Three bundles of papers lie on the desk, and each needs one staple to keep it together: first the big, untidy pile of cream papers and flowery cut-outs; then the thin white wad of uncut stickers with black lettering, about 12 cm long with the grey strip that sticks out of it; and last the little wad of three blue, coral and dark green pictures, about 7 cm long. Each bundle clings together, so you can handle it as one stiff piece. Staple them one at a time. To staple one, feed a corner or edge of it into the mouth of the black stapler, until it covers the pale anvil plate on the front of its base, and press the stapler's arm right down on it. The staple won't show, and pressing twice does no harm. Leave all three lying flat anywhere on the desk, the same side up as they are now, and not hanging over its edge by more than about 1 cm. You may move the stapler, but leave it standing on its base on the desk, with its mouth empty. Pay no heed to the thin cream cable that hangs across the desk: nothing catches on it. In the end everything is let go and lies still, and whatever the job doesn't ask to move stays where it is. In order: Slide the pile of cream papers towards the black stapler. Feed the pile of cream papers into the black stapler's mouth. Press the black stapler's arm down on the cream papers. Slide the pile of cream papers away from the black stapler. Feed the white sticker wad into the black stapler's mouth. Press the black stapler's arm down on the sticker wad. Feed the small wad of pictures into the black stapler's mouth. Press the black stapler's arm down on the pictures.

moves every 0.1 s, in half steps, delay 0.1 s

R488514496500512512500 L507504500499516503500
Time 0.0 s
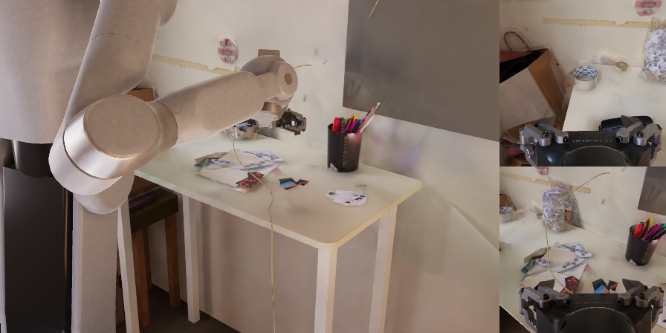C523 R515611554508558581599503488103e453568422 L403613637542561567584500446102e286563553

R476528492502524522500 L514506500499530506500
R466534491504528528500e446482496 L507510507500534507500e468396574
R466536491504526528500e459472490 L509512504500534507500e476390579
R465540486502524529500 L508516505499534510500
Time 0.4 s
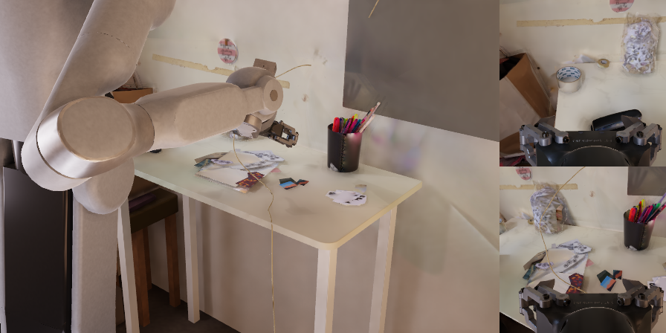C523 R510617552513559580594520471103e443567423 L407614637555563554569502428102e282549563

R467538488504528528500 L510512505497534507500
R468538487502530529500e450480503 L508510509500534507500e503450543
R465538489502528529500e466472495 L508512509500534507500e506470536
R467538488501526528500 L510510508500536507500
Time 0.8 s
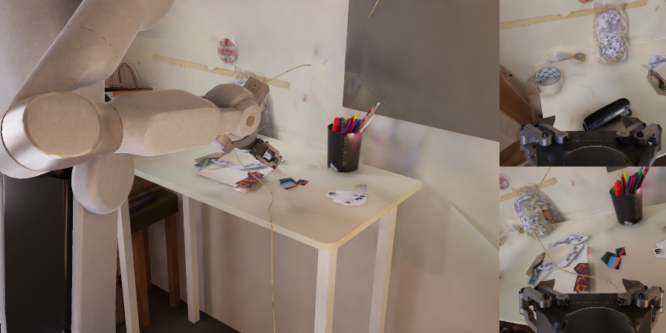C523 R505623550516560579582536456103e434564424 L410616636564566539550503414102e281539572

R467538488504528528500 L507510512500534507500
R467538488504528528500e461480506 L510510513499532506500
R468540487504528528500e492470486 L513512509499532506500
R465540486502526529500 L511510510499534506500e526530533
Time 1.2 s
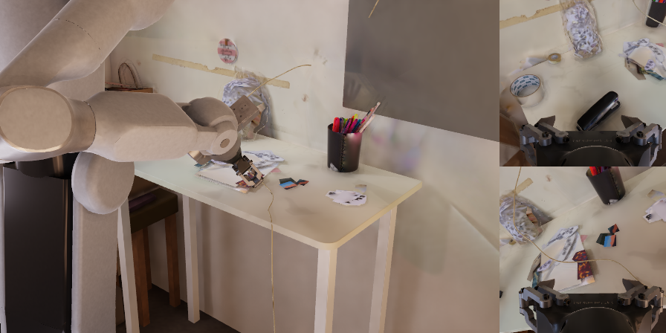C523 R499630548520561577563552442103e426561426 L413618636569570521526504403102e284543576

R465542486502526529500 L513508509497534507500e531528538
R468538490501526528500e504480488 L512508511500534507500
R467540488501526528500e509482485 L515510509499534506500
R473538498503526527500 L514510510499532506500
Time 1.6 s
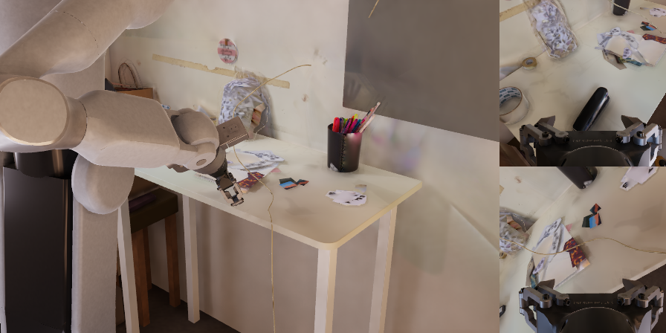C523 R492639545523564573535565432103e425557424 L416620636568573499496503400102e292550584

R482540504502526529500 L514508510499532506500
R496536519504528528500e515532509 L514508508499534506500
R504534526503528527500e524540511 L515508509499534506500
R505532530503522524500 L514508510498530504500
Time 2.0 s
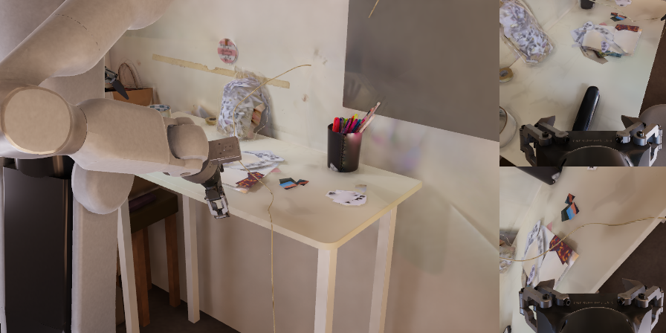C523 R490645547523568570510570429103e425560425 L419621636563576484473502404102e300556592

R506524529503520520500 L511508510498526504500
R507520522502518518500e526532507 L507508507499520506500
R502512515502510511500e545514489 L506504506499510503500e518488524
R502512511501504506500 L502500503e501480513
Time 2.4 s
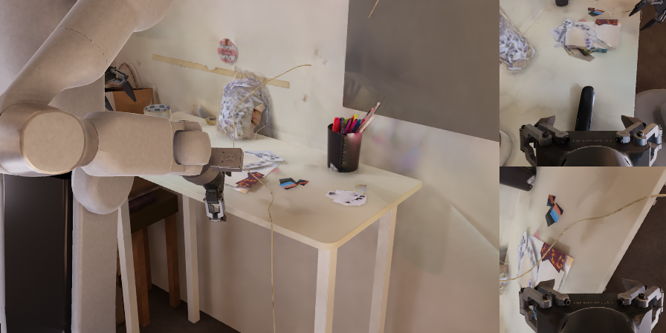C523 R491650552524570568491571430103e428567428 L421623636557577472457499410102e309559599

R500512512500506507500 L495502503
R505512511500508507500e539512494 L498500504
R503508512503508508500e553508486
R500510507500504507500
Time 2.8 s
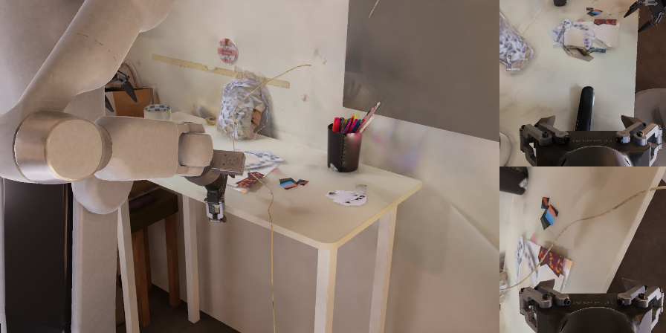C523 R492652554523570567483571432103e434569427 L421623636557577472457499410102e309556600

R500510507500506507500 Le497484507
R504508510501506506500e544508491 Le495482508
R501508506500506504500e560502483 L497502502
R499504503
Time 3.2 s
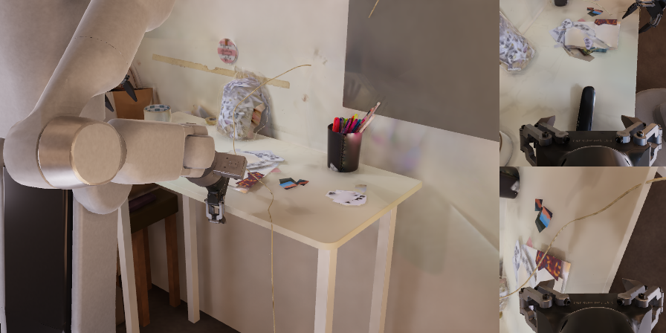C523 R493653555524571566477570433103e441570426 L421623637557577472457499410102e309555601

R495502503
hold
hold
hold
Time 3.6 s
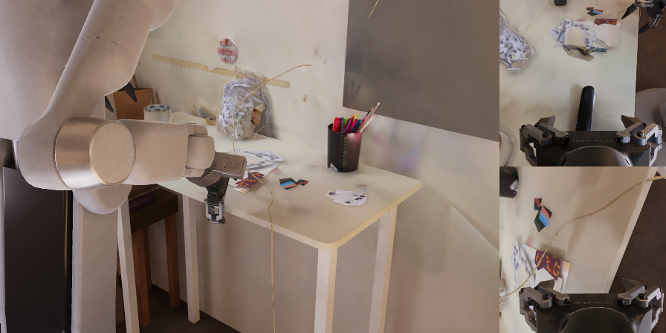C523 R492654555523571566477570433103e445570425 L421623636557577472457499410102e309555601

hold
hold
hold
R506516517 L510504496500500500460
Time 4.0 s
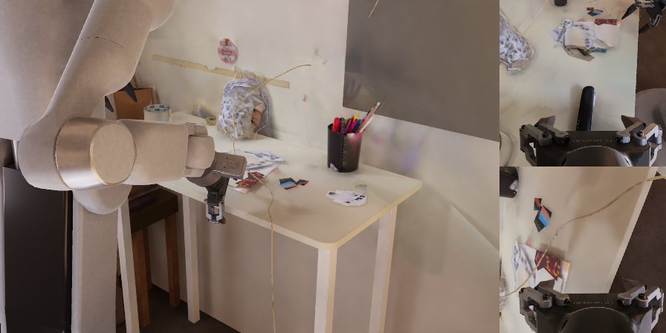C523 R492654555523571566477570433103e445571425 L421623637557577472457499410102e309554601

R510528531 L518506491500500500460
R510522527e557524509 L518506491500502500460
R506514513e563506496 L520508487500502500460
R500512507 L525510487500500500460
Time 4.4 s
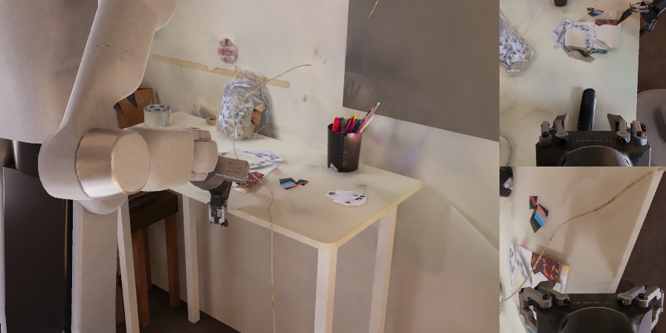C523 R494658559523572566476570432103e451575427 L424624636557577472457500410052e310555602

R498510504 L526510486500502500460
R498508501e526498496 L521510485500502500463e510500508
R499508498e532496494 L519508488500500500476e507496507
R498508497 L510502494500500500491
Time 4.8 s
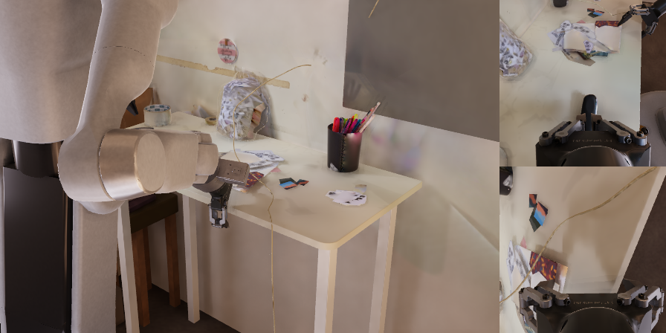C523 R494659561523571567477571433103e456575427 L428626634557577472457500410000e312556603

R498508497 L508502495
R498508497 L512504493
R497508495e517496497 L515504490
R499506494e518496496 L513504490
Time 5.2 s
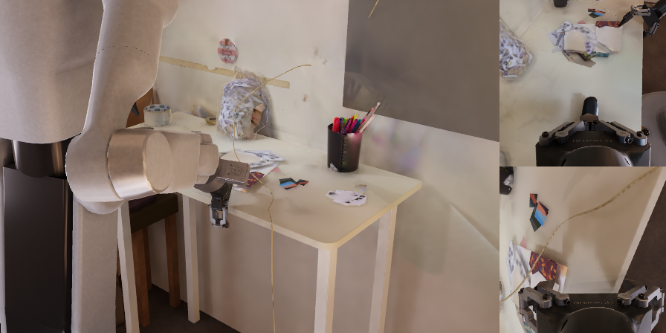C523 R494659561523571567477571433103e459575427 L430626633557577472457500410000e313556603

R499506494 L513504490
R497506495 L509504492
R498506497 L506504494
R500506496 L502502496
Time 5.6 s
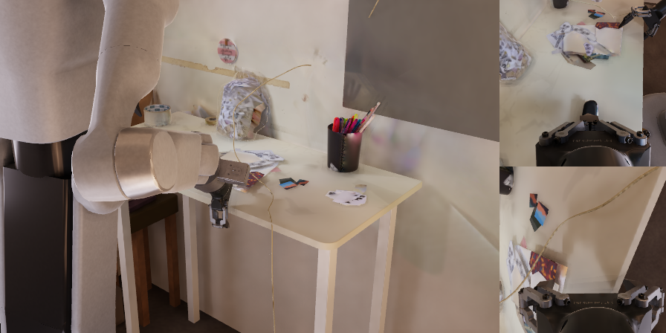C523 R494659561523571567477571433103e460575426 L431626632557577472457500410000e313557603

R500506496 L502502496
R498506497 L502502496
R498506497 L502502496
R499506494 L502502496
R499506494
R500506496
R498506497
R498506497
R499506494
R499506494
R500506496
R494506490
R488506484
R479506473
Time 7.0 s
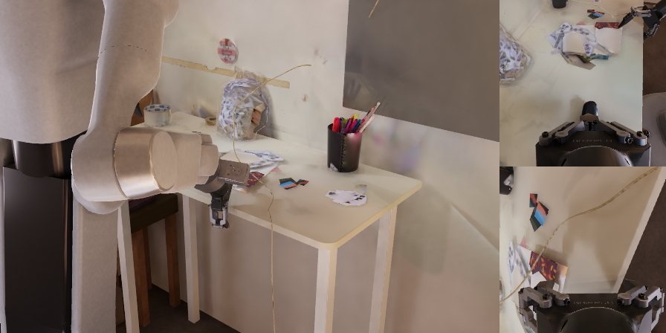C523 R494659560524570567477571433103e459574426 L431627632557577472456500410000e314557603

R472506466
R471506464
R474506469
R480506475e509478485
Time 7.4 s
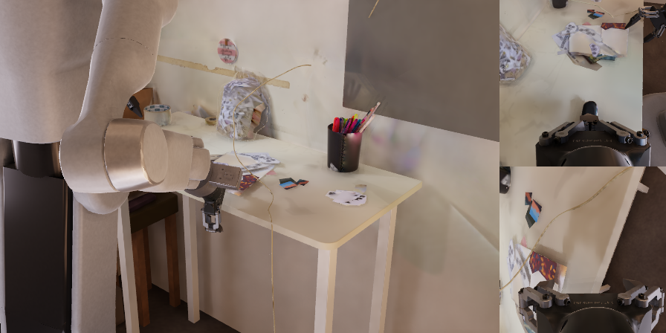C523 R490659555524570567477571433103e458570423 L431627632557577472456500410000e314557603

R484506482e513484490
R486506485
R488492489
R492478491
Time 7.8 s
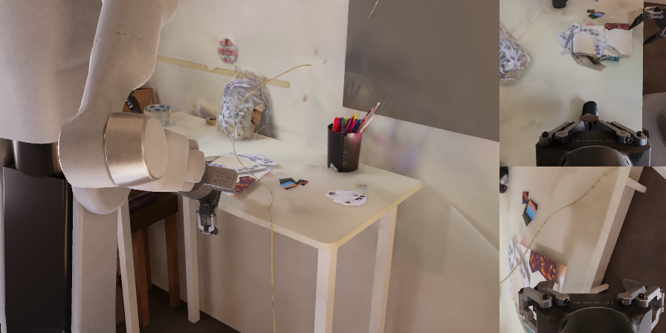C523 R488659553523571566477570433103e458567421 L431627632557577472456500410000e314557603

R496480498
R503484505
R503490505
R503490505
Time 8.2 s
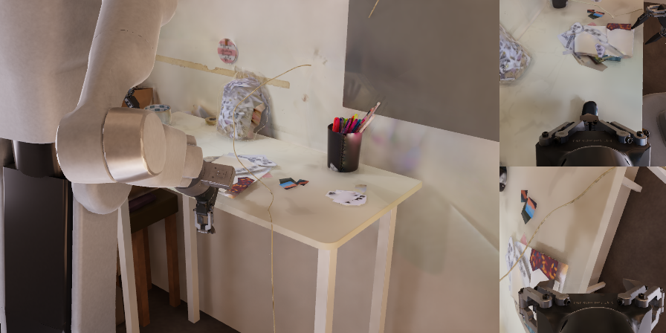C523 R487658552523572566476569432103e458566420 L431627632557577472456500410000e314557603

R503490505
R503492505
R502494503
R501496502
hold
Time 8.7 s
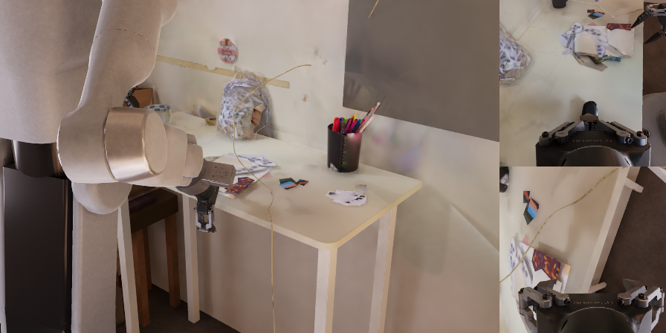C523 R487657552523572566477570432103e459566420 L431627632557577472456500410000e314557603

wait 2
R511502514
R521504527
R528504534
R527506532
